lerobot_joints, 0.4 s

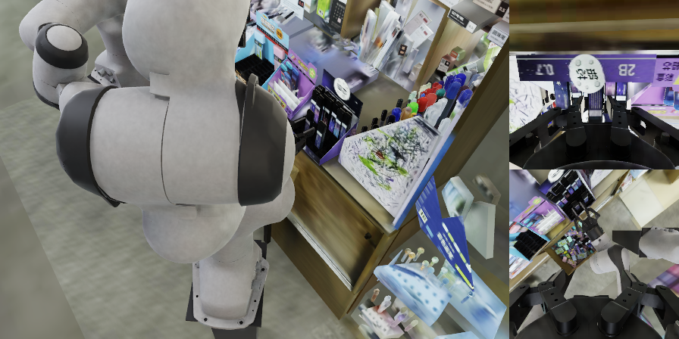R joints -1 -40 0 -134 0 92 44, 184 -102 429, -1 -3 -100, -54 -84 3, 85. L joints -79 86 62 -115 41 142 -10, 357 -133 72, 100 3 5, -3 100 0, 35. Camera -125 -739 925, 27 52 -81, 88 -47 0
{"right_j1.pos": -1.0, "right_j2.pos": -40.1, "right_j3.pos": 0.1, "right_j4.pos": -133.8, "right_j5.pos": -0.4, "right_j6.pos": 92.3, "right_j7.pos": 44.2, "right_grip.pos": 100, "left_j1.pos": -79.1, "left_j2.pos": 85.5, "left_j3.pos": 61.8, "left_j4.pos": -114.8, "left_j5.pos": 41.4, "left_j6.pos": 142.3, "left_j7.pos": -9.9, "left_grip.pos": 41}

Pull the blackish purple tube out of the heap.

{"right_j1.pos": -1.0, "right_j2.pos": -40.1, "right_j3.pos": 0.1, "right_j4.pos": -133.8, "right_j5.pos": -0.4, "right_j6.pos": 92.3, "right_j7.pos": 44.2, "right_grip.pos": 100, "left_j1.pos": -82.0, "left_j2.pos": 83.4, "left_j3.pos": 60.8, "left_j4.pos": -116.0, "left_j5.pos": 40.5, "left_j6.pos": 139.6, "left_j7.pos": -9.0, "left_grip.pos": 42}
